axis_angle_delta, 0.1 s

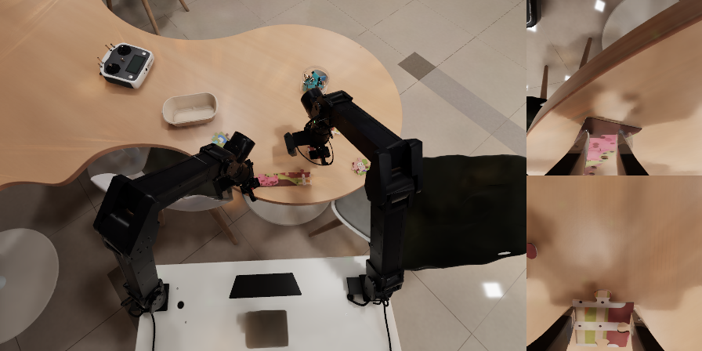R 420 -180 28, 0 0 -100, 100 8 0, 44. L 327 22 15, 11 -33 -94, 95 33 -1, 23. Camera 11 -4 805, 39 -1 -92, -4 -100 -1

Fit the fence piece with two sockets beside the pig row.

right position: -5.0 -0.9 0.9; rotation: 0.33 0.34 -0.88 1.3; gripper: 3.9
left rotation: -0.74 -0.50 0.45 0.1; gripper: 2.2
